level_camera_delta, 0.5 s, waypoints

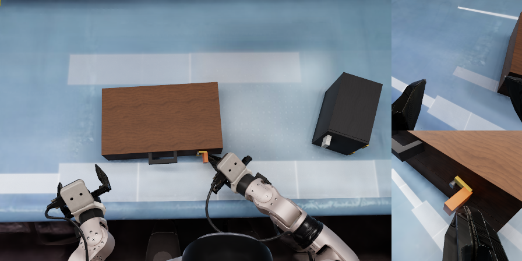R 38 900 176, -67 44 60, 67 -2 75, 0. L -263 843 121, -41 47 78, 88 -1 47, 83. Camera 940, 0 96 27, 100 0 0

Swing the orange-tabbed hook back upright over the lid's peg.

R491490500500500503500 L500500500500500500501
